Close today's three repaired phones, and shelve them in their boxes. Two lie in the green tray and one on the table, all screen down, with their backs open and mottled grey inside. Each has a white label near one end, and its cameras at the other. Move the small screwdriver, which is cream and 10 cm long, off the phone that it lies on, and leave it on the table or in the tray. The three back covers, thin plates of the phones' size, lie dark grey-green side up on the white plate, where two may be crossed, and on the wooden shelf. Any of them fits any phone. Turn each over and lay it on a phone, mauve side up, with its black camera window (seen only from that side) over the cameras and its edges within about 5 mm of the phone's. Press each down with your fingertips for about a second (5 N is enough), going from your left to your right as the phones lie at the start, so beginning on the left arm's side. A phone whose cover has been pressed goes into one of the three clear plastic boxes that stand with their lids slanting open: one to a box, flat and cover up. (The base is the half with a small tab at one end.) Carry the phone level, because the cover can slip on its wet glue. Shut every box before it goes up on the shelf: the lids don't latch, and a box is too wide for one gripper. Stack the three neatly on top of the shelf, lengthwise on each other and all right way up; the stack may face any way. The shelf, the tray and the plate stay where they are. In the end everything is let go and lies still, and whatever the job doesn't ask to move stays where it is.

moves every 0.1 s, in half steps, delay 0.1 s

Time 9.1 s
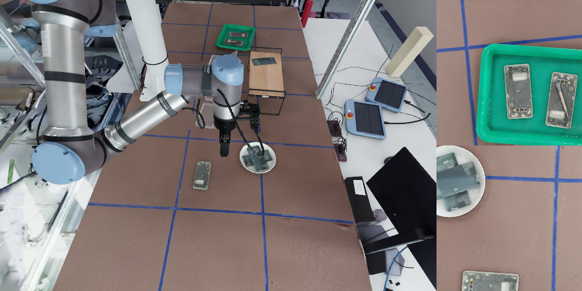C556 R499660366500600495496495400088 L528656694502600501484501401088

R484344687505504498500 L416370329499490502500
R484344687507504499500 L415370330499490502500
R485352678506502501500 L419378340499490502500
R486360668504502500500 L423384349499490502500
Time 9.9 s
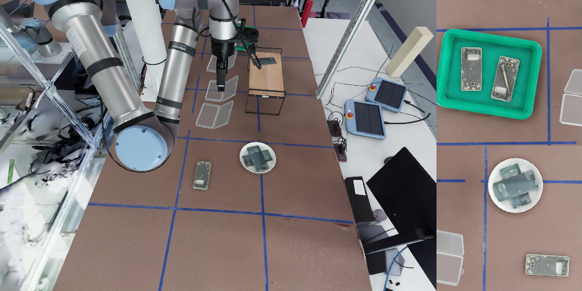C556 R497625406500600499493499400088 L511628657500600500492500400088

R493462546 L478470461
R496478528 L487482477
R499488515 L493492487
R500494509 L497496494
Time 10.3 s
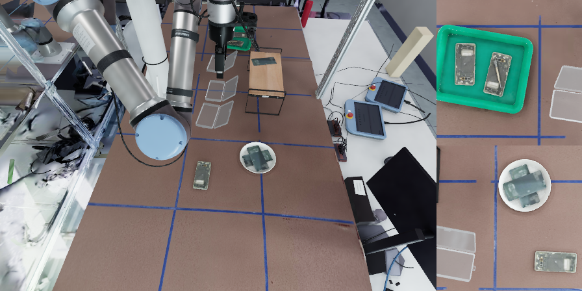C556 R496620413500600499493499400088 L508624651500600500493500400088

R500498504 L498498495
L497498496
hold
hold
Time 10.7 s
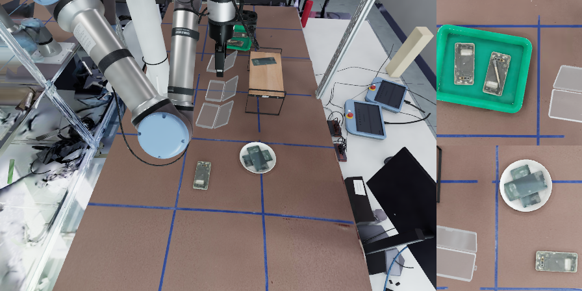C556 R496619413500600499493499400088 L508623651500600500493500400088

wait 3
R502500513 L501512503
R504498525 L501522503
R512496566 L501552507500496500494
R520494602 L500578509500494500494
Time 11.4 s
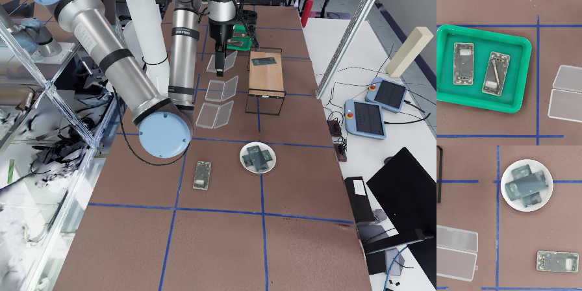C556 R496619415500600499493499400088 L507624651500600500493500400088

R528490645 L498618512500492500487
R535490678 L496648516500490500487
R538488701 L495670518500490500485
R540488715 L494684519500488500487
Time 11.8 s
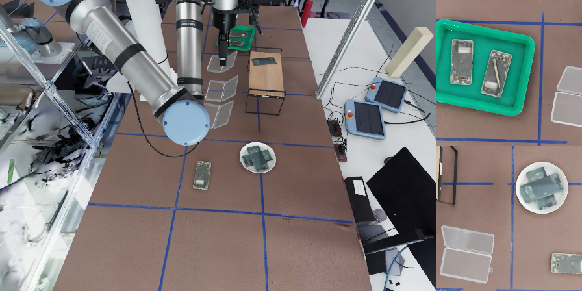C556 R499619430500600499493499400088 L508637652500600500496500400079

R540486723 L493694521500488500485
R541486725 L492698523500488500487
R540486727 L492700523500488500485
R540486727 L492700523500488500486
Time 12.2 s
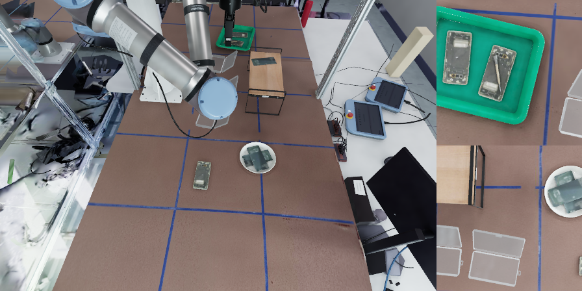C556 R504617456500600499493499400088 L507659654500600500501500400066

R540486727 L492700523500486500485
R540486727 L492700523500486500486
R542486728 L491700525500486500485
R542486728 L491698525500488500487
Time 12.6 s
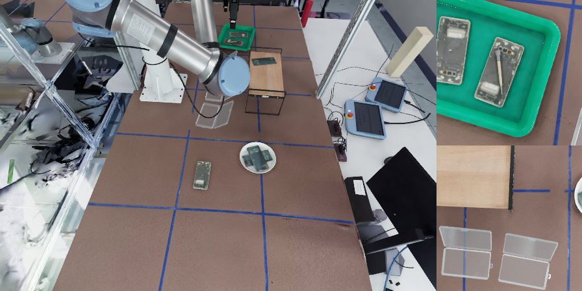C556 R509615484500600499493499400088 L507683656500600500506500400052

R540486718 L492684523500488500484
R539486708 L493672521500490500486
R533488682 L494646519500490500490
R528490657 L495624518500492500491
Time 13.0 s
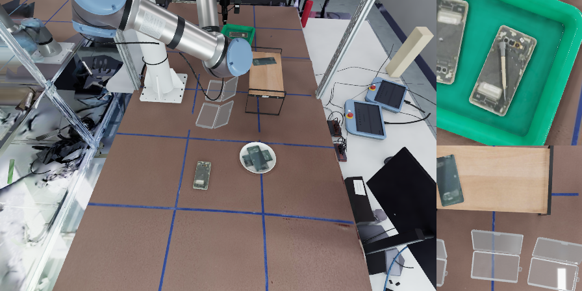C556 R514614510500600499493499400088 L506705658500600500511500401039

R522492619 L497594514500494500500
R516494588 L498570512
R511496556 L499544511
R507498533 L499526506
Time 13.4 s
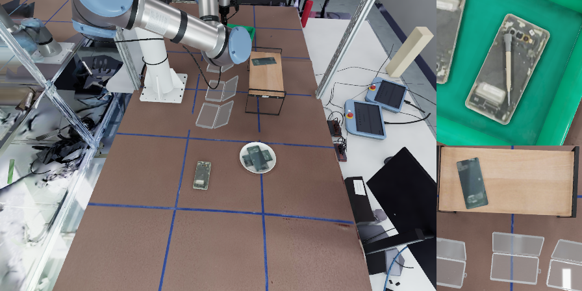C556 R517613526500600499493499400088 L505718659500600499513499401033

R504500518 L500514504
R504500509 L501508503
R503500504 L501504503
L501504503
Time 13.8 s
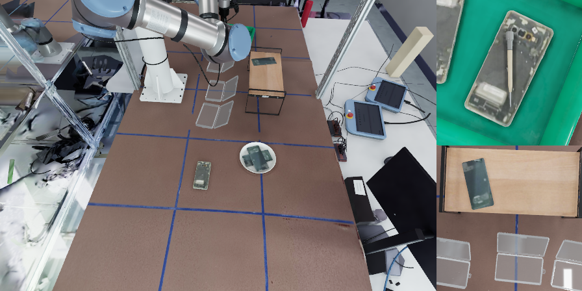C556 R518613529500600499493499400088 L505720660500600499514499401033

hold
hold
hold
hold
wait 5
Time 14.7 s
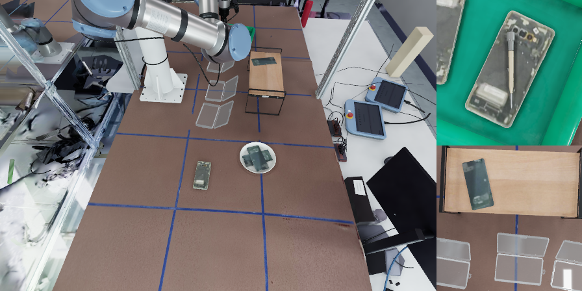C556 R518613529500600499493499400088 L505721660500600500514500401033

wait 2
L512504502
L522510505
L557528513
L588546518
L615566524
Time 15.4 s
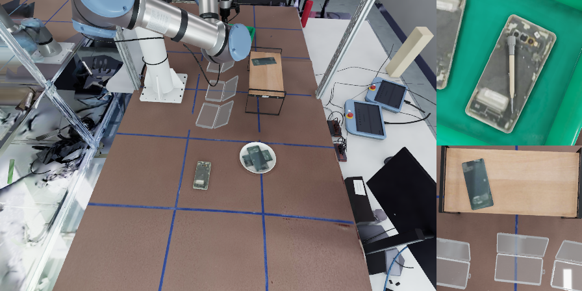C556 R518613529500600499493499400088 L508722661500600500514500401033

L632582529
L613592523
L588598518
L558588511
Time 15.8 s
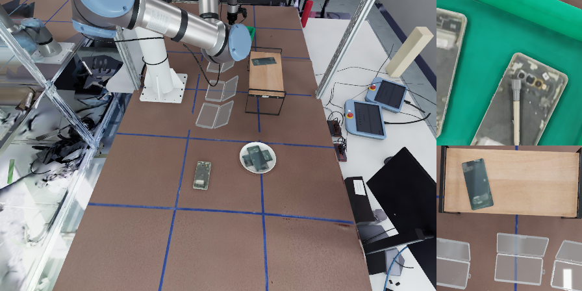C556 R518613529500600499493499400088 L522731664500600500514500401033

L533576507
L517558502
L509542500
L504528500
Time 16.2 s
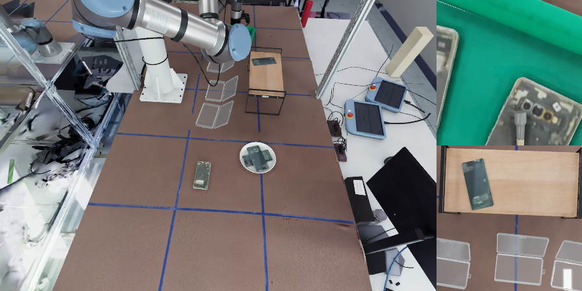C556 R518613529500600499493499400088 L527741665500600500514500401033

L503516499
L501508498
L501504498
hold
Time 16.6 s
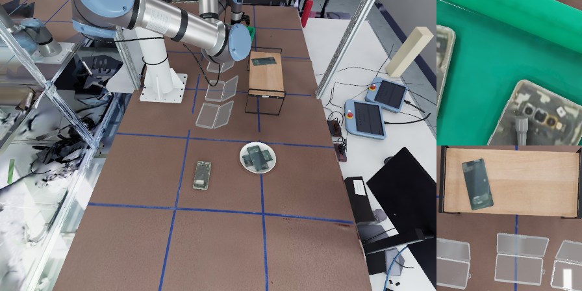C556 R518613529500600499493499400088 L527743665500600500514500401033

hold
hold
L501502498
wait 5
L500498500
L500494500
L500494500
L500494500
L500496500501498498468
L500496500501498498468
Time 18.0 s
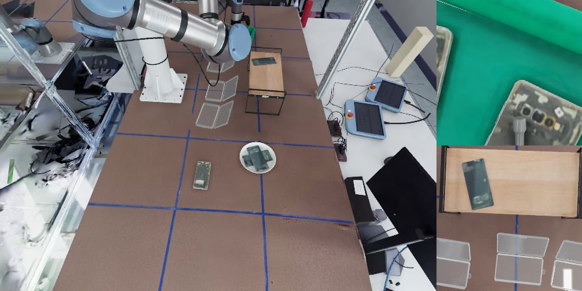C556 R518613529500600499493499400088 L527743665500600500514500401033

L499498502501498498468
hold
L499500502500500500480
L499502502500500500494
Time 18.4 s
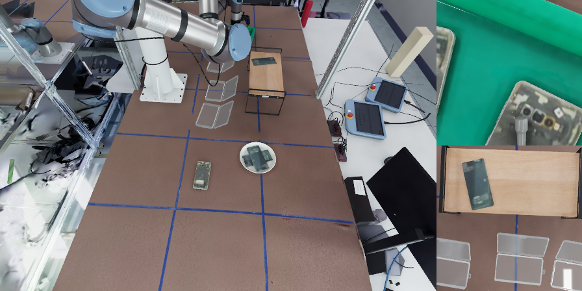C556 R518613529500600499493499400088 L527743665501600500514500401006

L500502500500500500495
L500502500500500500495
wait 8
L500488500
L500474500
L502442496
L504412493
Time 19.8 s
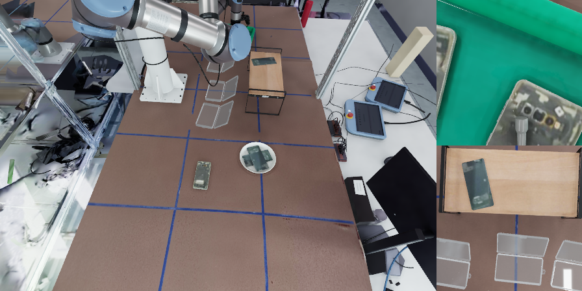C556 R518613529500600499493499400088 L527742665501600500514500401006

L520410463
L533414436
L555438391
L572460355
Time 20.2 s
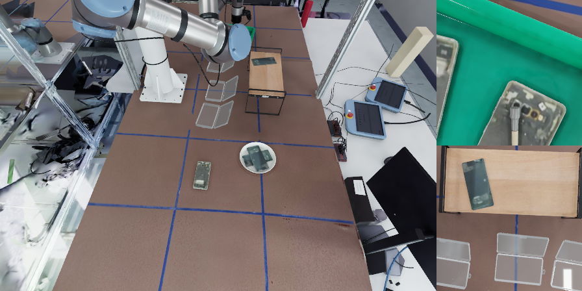C556 R518613529500600499493499400088 L529732661501600500515500401000

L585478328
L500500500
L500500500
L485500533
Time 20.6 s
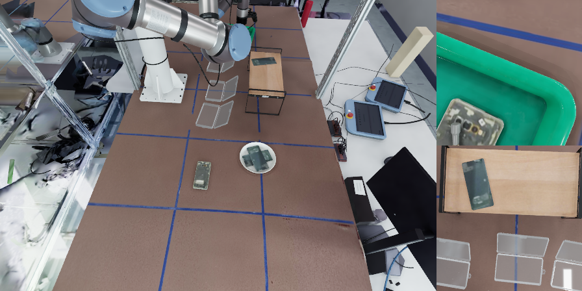C556 R518613529500600499493499400088 L536729648501600500514500401000

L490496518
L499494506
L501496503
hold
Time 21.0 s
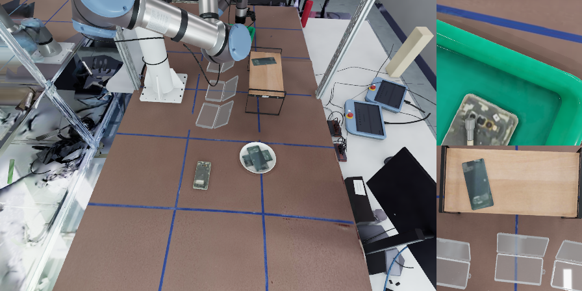C556 R518613529500600499493499400088 L534729651501600500515500401000

hold
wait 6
L495504509500500500514
L489506519500500500505
L477514542500500500521
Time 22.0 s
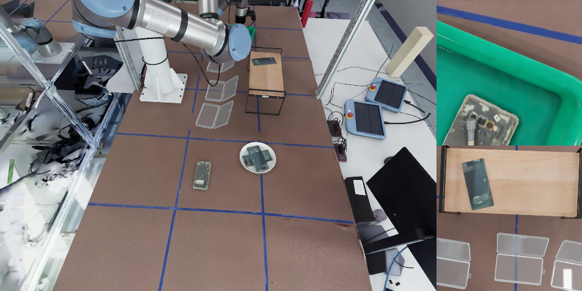C556 R518613529500600499493499400088 L534729651501600500514500401000

L467522564500500500521
L462532573500502500521
L462542575501502503524
L469556561501502503515
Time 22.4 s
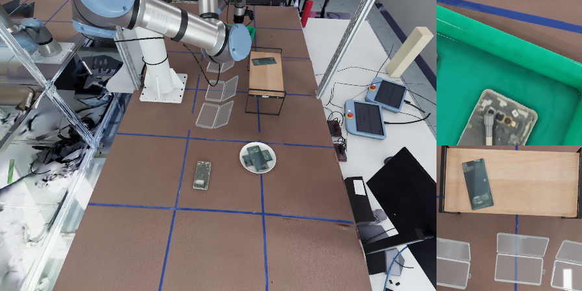C556 R518613529500600499493499400088 L531731658501600500514499401022

L479566543501500503511
L486564526
L492558514
L495546509
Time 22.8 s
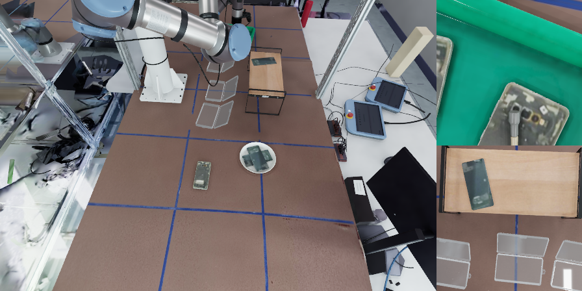C556 R518613529500600499493499400088 L528738663500600500514500401032

L498536504
L499524502
L500516500
L500510500
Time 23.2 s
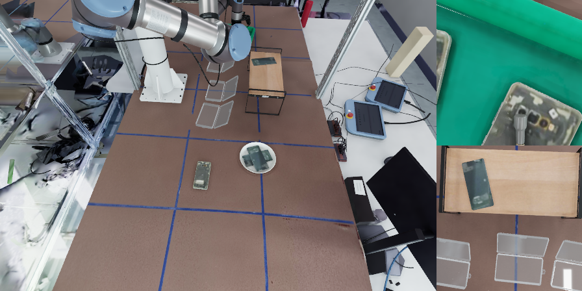C556 R518613529500600499493499400088 L528742664500600500514500401032

L500506500
L500504500
hold
hold
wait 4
